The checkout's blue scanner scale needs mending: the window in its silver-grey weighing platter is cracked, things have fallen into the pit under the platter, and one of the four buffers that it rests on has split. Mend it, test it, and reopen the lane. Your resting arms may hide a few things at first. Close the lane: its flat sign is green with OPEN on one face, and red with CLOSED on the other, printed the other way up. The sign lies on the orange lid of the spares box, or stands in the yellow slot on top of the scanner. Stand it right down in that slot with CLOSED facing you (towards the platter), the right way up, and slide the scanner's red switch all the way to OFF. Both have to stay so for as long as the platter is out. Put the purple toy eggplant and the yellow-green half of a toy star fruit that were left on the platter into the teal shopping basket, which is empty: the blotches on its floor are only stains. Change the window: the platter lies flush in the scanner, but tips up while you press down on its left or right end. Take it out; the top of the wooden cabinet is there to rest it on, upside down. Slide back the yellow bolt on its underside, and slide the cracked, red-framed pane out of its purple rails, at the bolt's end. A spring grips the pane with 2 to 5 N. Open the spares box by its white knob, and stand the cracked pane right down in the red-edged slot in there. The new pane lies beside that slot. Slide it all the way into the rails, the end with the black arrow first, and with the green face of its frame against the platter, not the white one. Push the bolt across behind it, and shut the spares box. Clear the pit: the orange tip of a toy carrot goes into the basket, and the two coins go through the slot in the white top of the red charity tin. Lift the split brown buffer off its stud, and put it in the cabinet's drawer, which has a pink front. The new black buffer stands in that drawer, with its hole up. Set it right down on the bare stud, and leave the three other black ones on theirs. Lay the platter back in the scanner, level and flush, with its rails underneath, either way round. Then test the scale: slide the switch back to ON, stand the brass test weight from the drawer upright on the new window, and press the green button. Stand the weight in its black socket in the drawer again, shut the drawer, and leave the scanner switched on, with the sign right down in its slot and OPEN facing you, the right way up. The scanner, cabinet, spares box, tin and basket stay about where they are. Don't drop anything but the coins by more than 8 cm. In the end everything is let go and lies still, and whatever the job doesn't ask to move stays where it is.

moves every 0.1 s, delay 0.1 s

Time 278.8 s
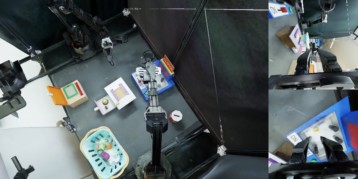C573 R518783361500599515600500501036 L464745367532500405499400499018

R507494504
R506495503
R503495503
R500495503
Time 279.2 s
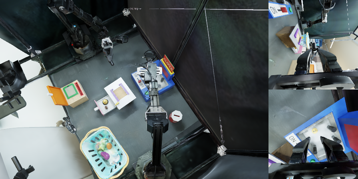C573 R520783361500599516600500500036 L464745367532500405499400499018

R499495502
R500495502
R499495502
R500496502
R500496501
R500497501
R500497501
R499497501
R500498500
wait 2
